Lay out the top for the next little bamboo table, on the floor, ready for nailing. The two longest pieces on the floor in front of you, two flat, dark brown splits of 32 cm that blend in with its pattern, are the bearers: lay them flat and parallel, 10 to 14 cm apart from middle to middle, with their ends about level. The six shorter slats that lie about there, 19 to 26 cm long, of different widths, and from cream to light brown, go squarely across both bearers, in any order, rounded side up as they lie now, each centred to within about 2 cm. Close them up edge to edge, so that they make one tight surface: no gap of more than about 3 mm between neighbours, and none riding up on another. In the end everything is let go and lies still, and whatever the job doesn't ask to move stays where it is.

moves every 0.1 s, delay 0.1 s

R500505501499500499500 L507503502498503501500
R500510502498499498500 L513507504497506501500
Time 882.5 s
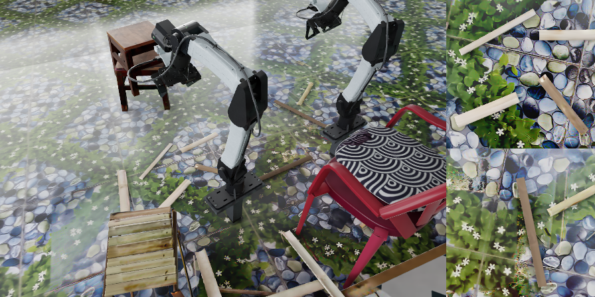C545 R595654572473588540582499557098 L456656475474590536582501557098

R501524505495498496500 L531516509493514503500
R502537507493497493500 L545520513490521505500
R501555510491496492484 L556529515489526507491
R502565512492495491484 L557535514488527508491
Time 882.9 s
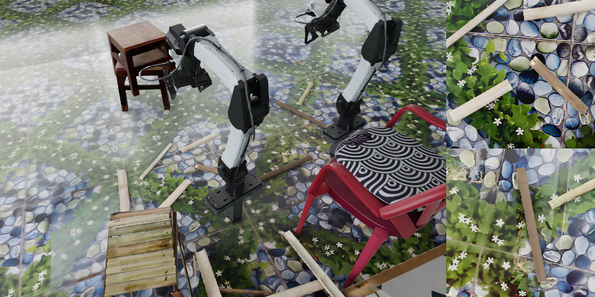C545 R595664573477592532581499559091 L470664480482593530593506537095

R502575513492495491477 L556548512488526508483
R502579515494495492485 L555555513489526508488
R501582517495495493478 L555560513491525507483
R501583519495495493485 L555561515494525506488
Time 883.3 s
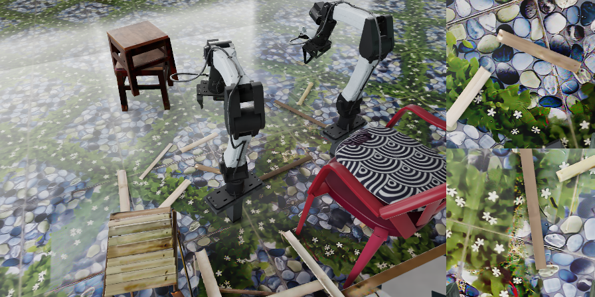C545 R596691574485597518578500563062 L492685481486597518599514499073

R500583521496495493489 L557561517495525505482
R500583521496495493500 L559564518495525503488
R501583520496495494500 L562566518495526502489
R501583519496495494500 L564566517496526500494
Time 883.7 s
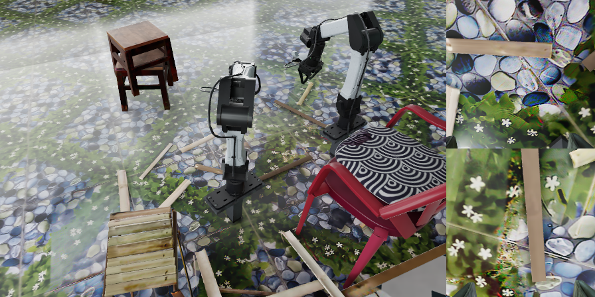C545 R596720577493599508575500566051 L513707482487599509592515464054

R502579518495495494500 L566566515497527498500
R502575517495495494500 L569567513497528496500
R502562514497496496500 L571566510496530494500
R501549514499496497500 L573566508495531493500
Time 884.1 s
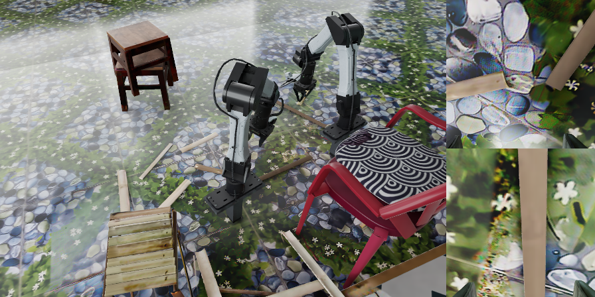C545 R597749579500600497571502570051 L535733483489599503574510433051

R500530514 L572559505495531492500
R499520512 L574550506496531491500
R501510507 L562537508499525490500
R502506503 L547530507499519491500
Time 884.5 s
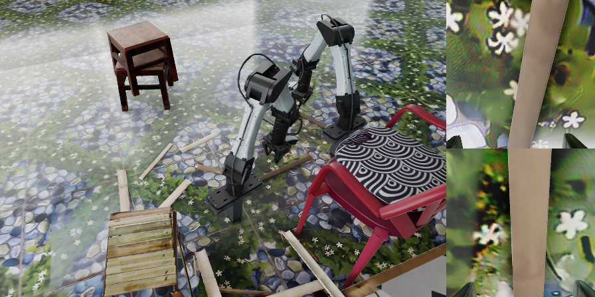C545 R596755583500600500570500571051 L554751483494600499551502414051

R503503500 L526521504499511494500
R503503498 L514515503499506497500
R504503497497500499500 L508507502500503498500
R504503497497500499500 L507503501500502498500
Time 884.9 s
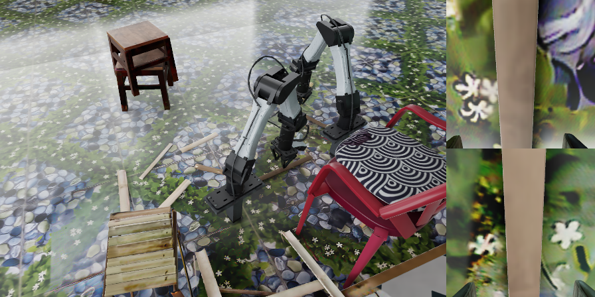C545 R596755584499600501570500571051 L557756483496600499547501412051

R504502496497500499500 L507501501
R503501496 L505501499
R502501496 L504501498
R501501497 L504501498
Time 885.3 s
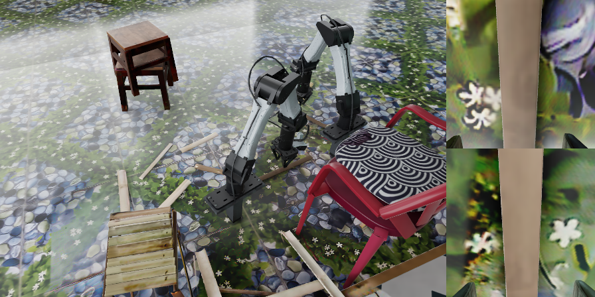C545 R596756583500600500570500572051 L558756484498600500547501412051

R501500498 L504501498
L502501498
L500501498
L499500498
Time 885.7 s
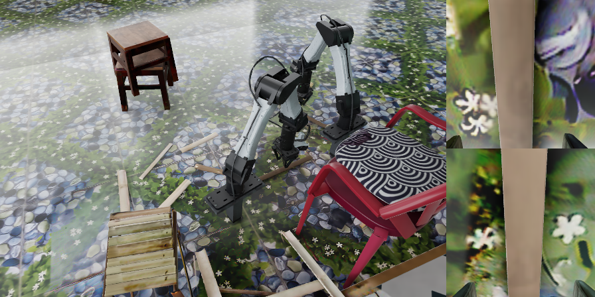C545 R597756583500600498570501572051 L559756484499600499545500411051

L498500498
L499500498
hold
hold
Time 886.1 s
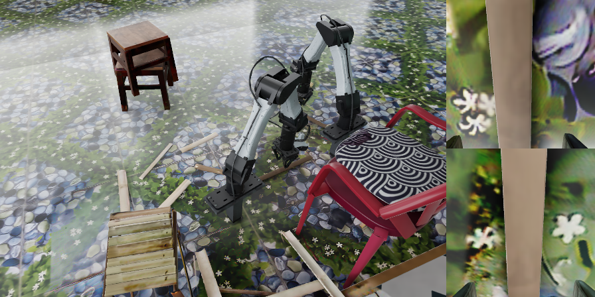C545 R597756583500600498570501572051 L559756484498600499545500411051

hold
L505509506
L512517511
L511524510
L507525506
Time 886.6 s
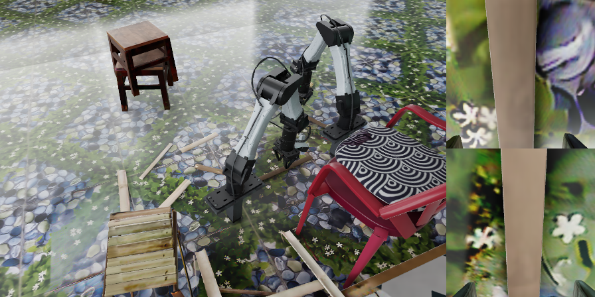C545 R597756583500600498570501572051 L561761485497600498545499411051

L503519503
L503514505
L505510506502499498500
L505509506502499498500
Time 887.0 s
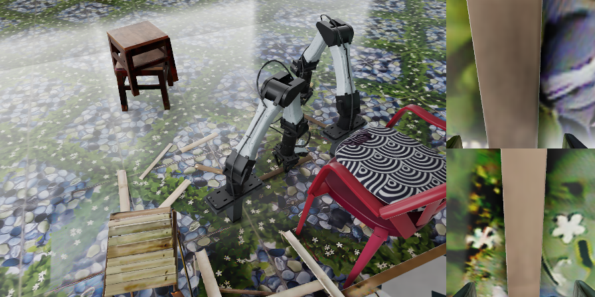C545 R597756583500600498570501572051 L561766485496600496545499411051

L504506506502499498500
L504504505502499498500
L503503504
L503503504
L503504504502499498487
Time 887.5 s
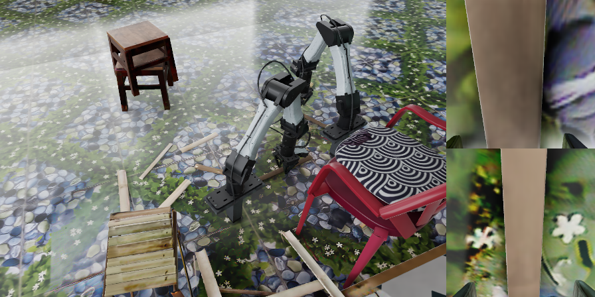C545 R597756583500600498570501572051 L561767485496600496545499411051

L503504504502499498487
L503504503501499498484
L502505501500499498490
L502505500500499498486
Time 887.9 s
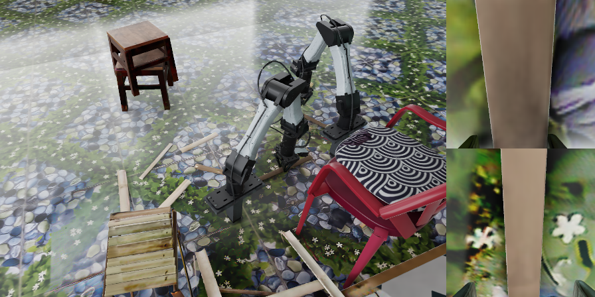C545 R597756583500600498570501572051 L562767486496600498545500411030

L501505499500499499490
L500505498500499499494
L499505498499499499495
L499505498499499499495
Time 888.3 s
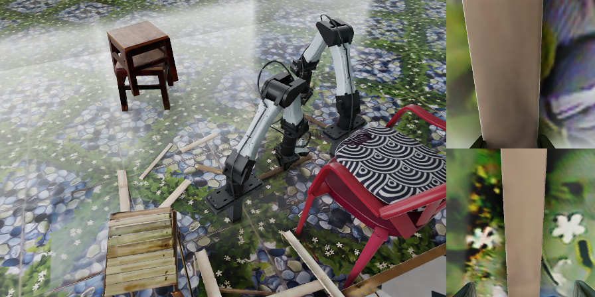C545 R597756583500600498570501572051 L562767486497600499545500411025

L500505498499499499505
L503489502501499498500
L506473506503499496500
L503470502501499498500
L499468498500499500500
L496474496
L494482495
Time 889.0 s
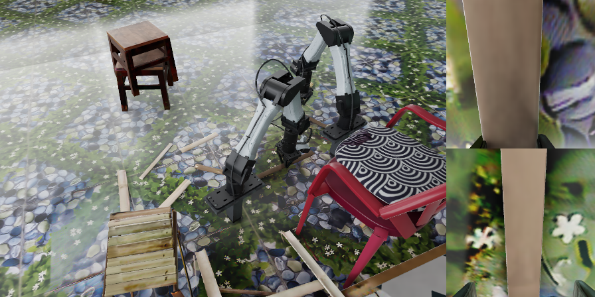C545 R597756583500600498570501572051 L563762487499600499545500411025

L495487496
L496487498
L498487499
L498487499
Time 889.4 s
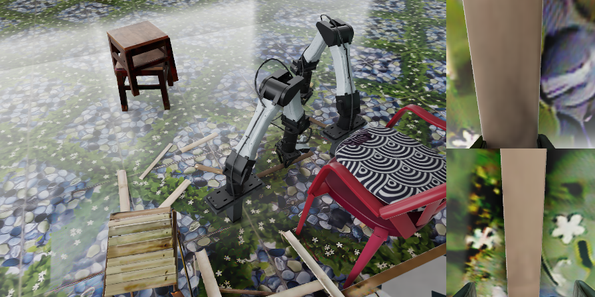C545 R597756583500600499570501572051 L562761486498600498545499411024

L499489500
L498492500
L497498498
L497501498
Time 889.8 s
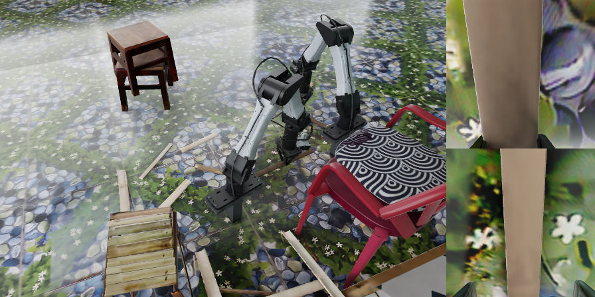C545 R597756583500600499570501572051 L563758486498600499546500411024

L498501499
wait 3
L495496507500501499500
L489491513500502499500
L474487529500505499500
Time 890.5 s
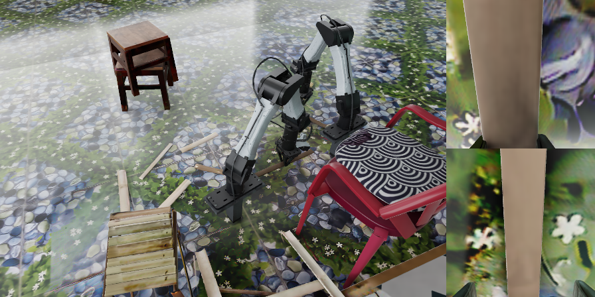C545 R597756583500600499570501572051 L562758486497600498545499411024

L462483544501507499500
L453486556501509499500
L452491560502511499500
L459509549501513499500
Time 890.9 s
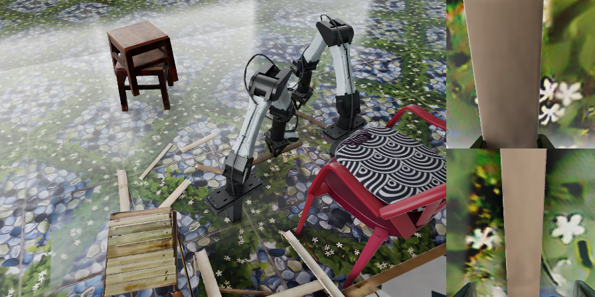C545 R597756583500600499570501572051 L548753502499600499544500410021

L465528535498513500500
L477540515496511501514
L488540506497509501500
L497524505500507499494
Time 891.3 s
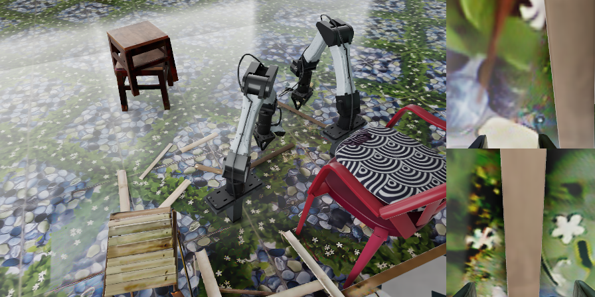C545 R597756583500600499570501572051 L538761509498600497538498408033

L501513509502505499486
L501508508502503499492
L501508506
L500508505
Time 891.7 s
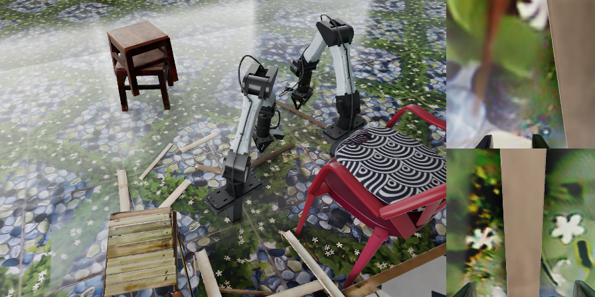C545 R597756583500600499570501572051 L539762510498600498536499407020

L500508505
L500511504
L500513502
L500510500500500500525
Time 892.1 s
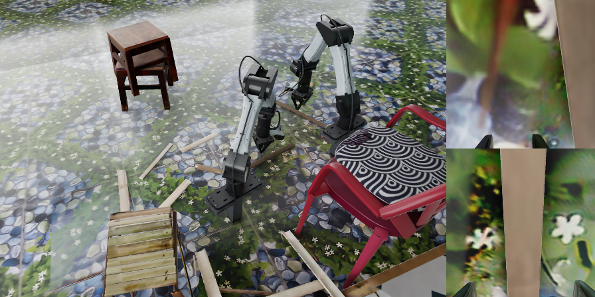C545 R597756583500600499570501572051 L539765511498600499534499406020

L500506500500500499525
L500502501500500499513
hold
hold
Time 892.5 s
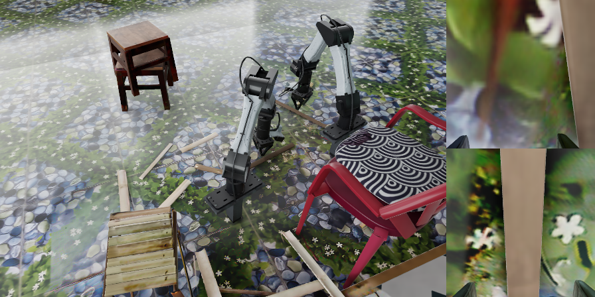C545 R597756583500600499570501572051 L539766512498600499534500406044

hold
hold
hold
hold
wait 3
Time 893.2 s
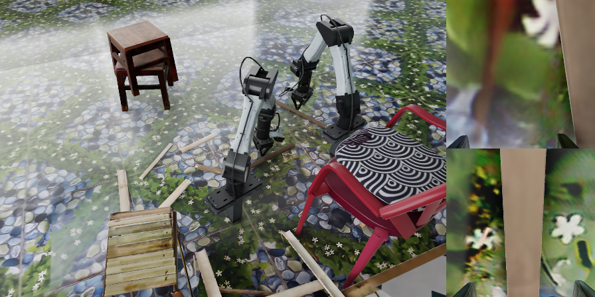C545 R597756583500600499570501572051 L539766511499600498533499406044

L501485504502500499500
L502470507503500499500
L502460505503499499500
L503452503502498499500
L511462493501490500506
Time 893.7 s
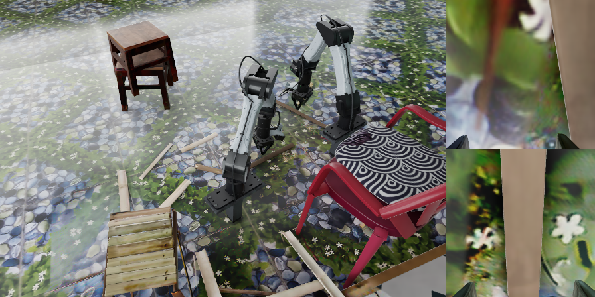C545 R597756583500600499570501572051 L540760512500600499533500406044

L517477480499482501506
L517490474498479501500
L517496471497480502500
L510494481498485501500
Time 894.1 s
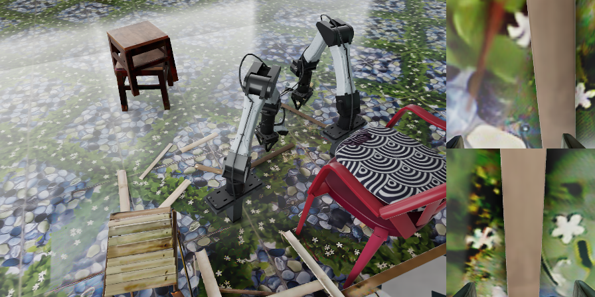C545 R597756583500600499570501572051 L544758506499600497546498411049

L505490493501490500500
L501490497501493500500
L500489497501496500500
L501489498502497500500
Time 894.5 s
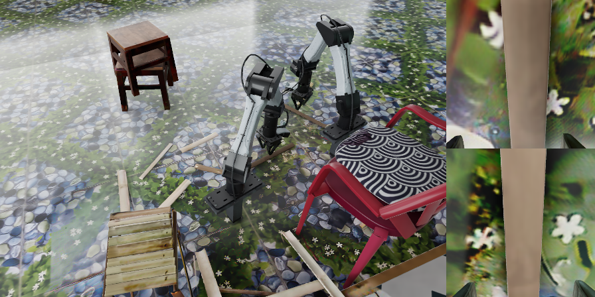C545 R597756583500600499570501572051 L545758505498600496553498415049

L501489498
L501490499
L502494500
L501498498
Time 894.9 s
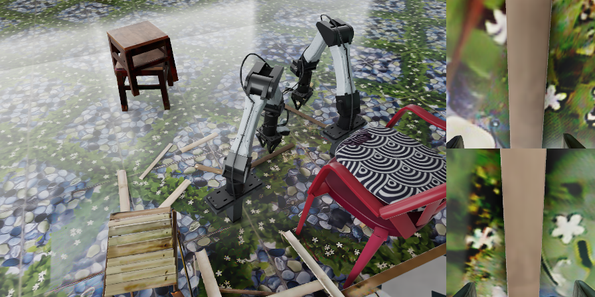C545 R597756583500600499570501572051 L546755505500600499555499416049

L499501497
L498501498
L498501500
hold
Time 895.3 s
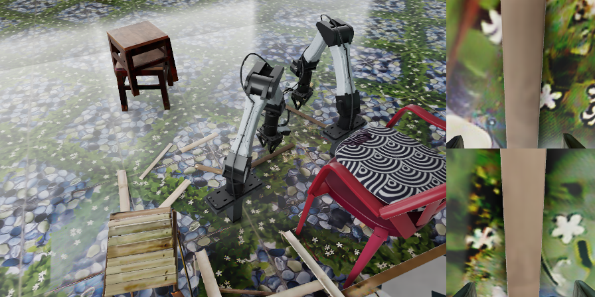C545 R597756583500600499570501572051 L546755505499600498555499416049

hold
L500511499
L501522497500502500500
L501529497
L501536498
L501533498
L501528499
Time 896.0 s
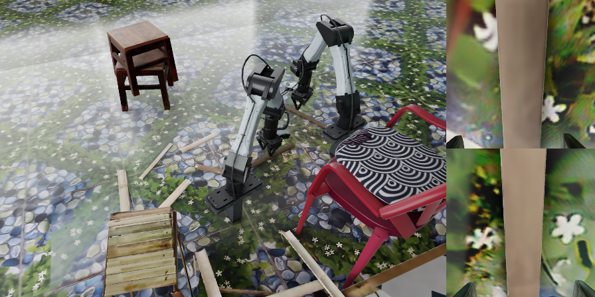C545 R597756583500600499570501572051 L545762504499600498554499416049

L501521500
L501520500
L501518499
L500516498
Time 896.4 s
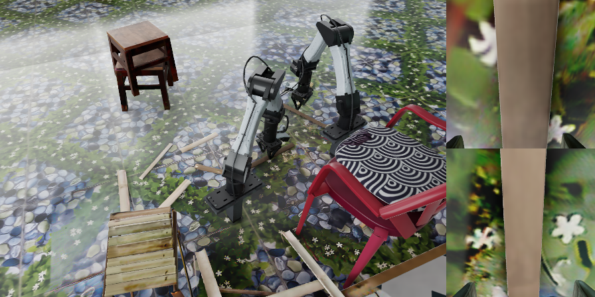C545 R597756583500600499570501572051 L546764504499600499554500416049

L500513497
L500512498
L500512497499501501488
L500511497498501501488
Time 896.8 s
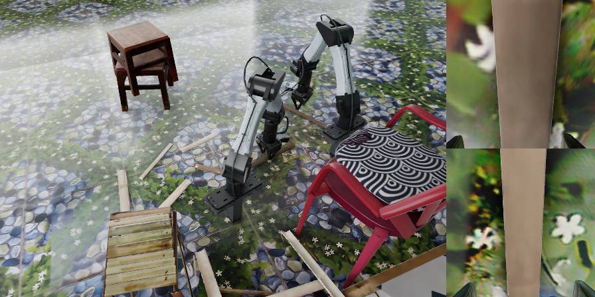C545 R597756583500600499570501572051 L546766504498600499554500416041

L500507499499501501484
L501505500499501500490
L501505499499501499486
L500505498499500500490
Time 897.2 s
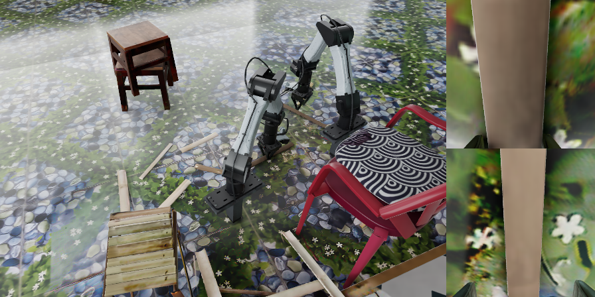C545 R597756583500600499570501572051 L546767504498600499554500416025

L500505497499500500494
L499505497499500500495
L499505497499500500495
L502488501501500499505
L504471506503500498500
L502469501501500499500
L500467497499500500500
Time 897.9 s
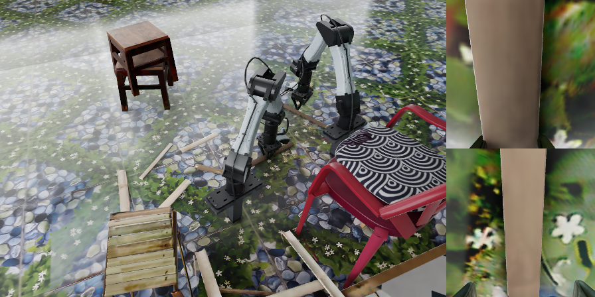C545 R597756583500600499570501572051 L546765504498600499554500416025

L500472498
L499479498
L500483500
L501483502
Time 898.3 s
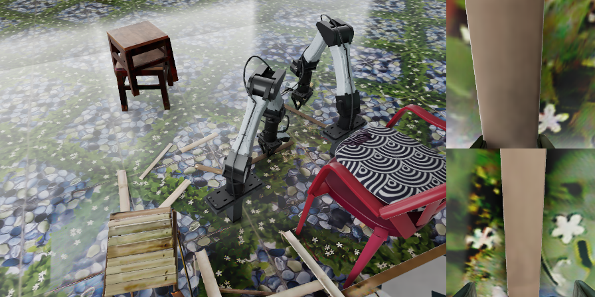C545 R597756583500600499570501572051 L545763503497600496554499416025

L502483503
L502483504
L502485504
L502490503
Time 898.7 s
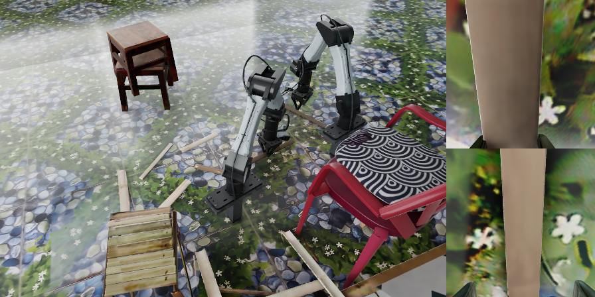C545 R597756583500600499570501572051 L546759504497600498553500416025

L500496500
L499500498
hold
hold
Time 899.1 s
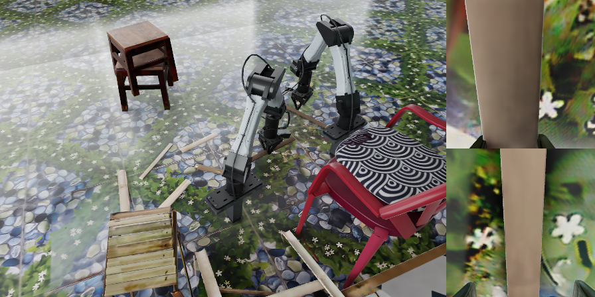C545 R597756583500600499570501572051 L546758504498600498553499416025

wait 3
L495497507500505499500
L489492513500509499500
L482501520500516499500
L476510528501520500500
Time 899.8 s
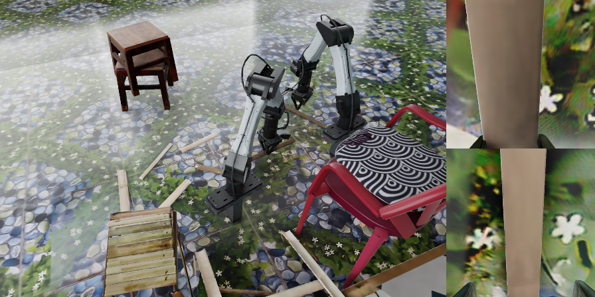C545 R597756583500600499570501572051 L543758505498600496547498412025

L483518525502517499500
L491528515501513500500
L497526504499508501500
L500518504500504501500
